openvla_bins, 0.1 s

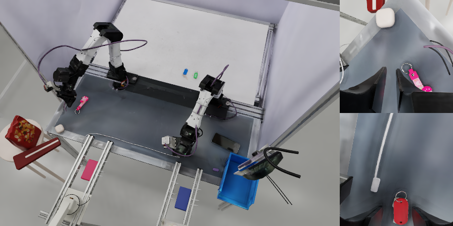R 81 210 1385, -25 43 87, 0 -89 45, 44. L -576 -51 1406, -49 79 37, -48 -60 64, 15. Camera 1351, -1 -45 -89

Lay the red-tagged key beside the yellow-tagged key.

128 128 128 128 129 128 0 128 128 128 128 128 128 48
